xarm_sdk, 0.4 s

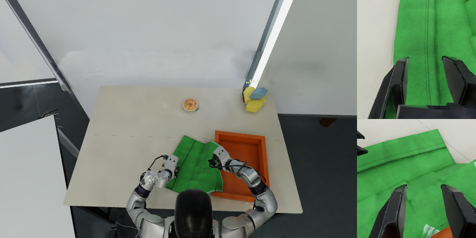R 331 -98 159, 52 58 -63, 74 -67 -1, 36. L 320 85 75, 68 -28 -68, -39 -92 -1, 36. Camera -82 47 1122, 55 2 -84, 5 -100 0
right.set_servo_cartesian([331.3, -98.3, 159.4, -179.2, -51.1, 47.0])
right.set_gripper_position(375)
left.set_servo_cartesian([320.0, 84.8, 75.2, -179.3, -47.4, -23.6])
left.set_gripper_position(375)

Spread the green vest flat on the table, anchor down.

right.set_servo_cartesian([338.0, -108.6, 161.5, -179.1, -51.3, 45.2])
right.set_gripper_position(371)
left.set_servo_cartesian([319.0, 76.7, 74.7, -180.8, -47.4, -23.3])
left.set_gripper_position(368)
